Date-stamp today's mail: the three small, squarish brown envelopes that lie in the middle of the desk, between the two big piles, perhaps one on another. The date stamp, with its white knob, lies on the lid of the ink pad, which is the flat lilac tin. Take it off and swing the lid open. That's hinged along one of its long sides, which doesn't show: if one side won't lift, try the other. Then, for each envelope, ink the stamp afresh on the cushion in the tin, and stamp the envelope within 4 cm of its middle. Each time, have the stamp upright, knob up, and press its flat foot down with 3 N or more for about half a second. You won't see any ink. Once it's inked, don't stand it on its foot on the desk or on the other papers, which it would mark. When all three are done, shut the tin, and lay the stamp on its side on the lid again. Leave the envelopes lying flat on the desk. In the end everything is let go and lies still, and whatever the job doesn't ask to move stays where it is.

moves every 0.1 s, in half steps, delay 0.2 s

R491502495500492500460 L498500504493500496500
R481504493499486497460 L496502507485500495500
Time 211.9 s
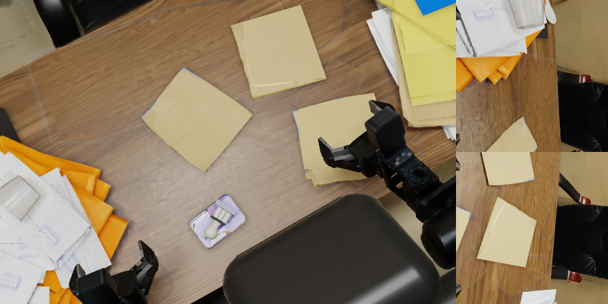C580 R551752309453558567581497559107e619692206 L448753252472558576593499535107e494692138

R461510485498468495466e559502566 L488492519477498493500e443548532
R440510476496452494486e571506594 L488492523468498488500e429572560
R430516471498436490500 L482482531469502491500
R418516467497430492500 L477480536471500492500
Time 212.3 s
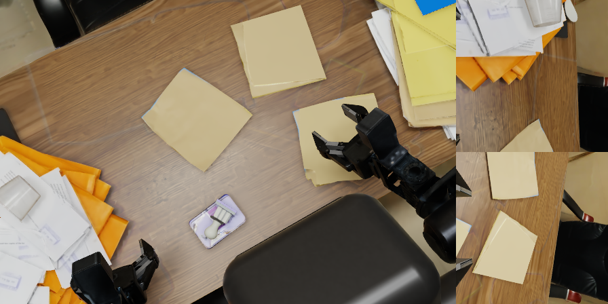C580 R543754306442561555567497574064e626693216 L449756251477576561593498537107e488700145

R418518467498428490500 L476478535471498490500
R451508486501458494500 L483482534488498494500
R450506488501458494500 L473494513471498492500e356512572
R431518463498440486500 L470492514459498488500e323498588
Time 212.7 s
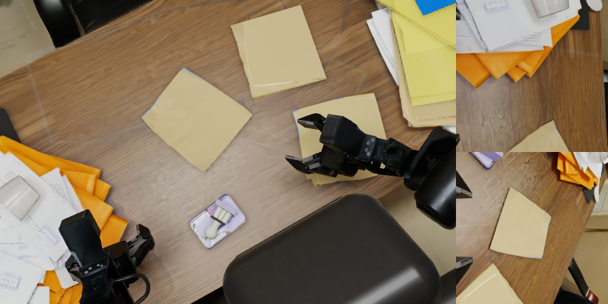C580 R529757300428565525529496596064e632696240 L448755256483586548593497537107e476712163

R421516466505430480500 L466488519450498484500e285468593
R422514460510432476500 L460484518441496479500e239422594
R427514458516436472500 L449488508429494480500e224382607
R430512449521440468500 L438496489427492485500e267376601
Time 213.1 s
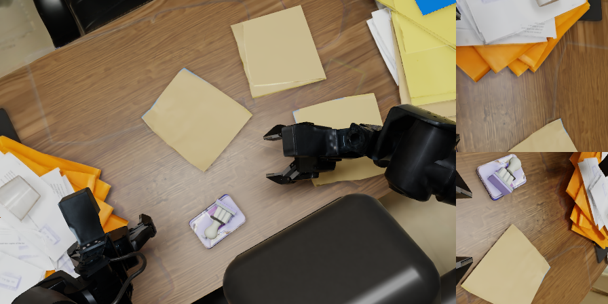C580 R516762290435576492483496598064e625701262 L451754262491592539593494535107e455709172

R433512446525442463500 L429504475434490493500e327386589
R436510436529446461500 L438504480458492503500e400418552
R442510437534450459500 L468500497489498508500
R446510430537452458500
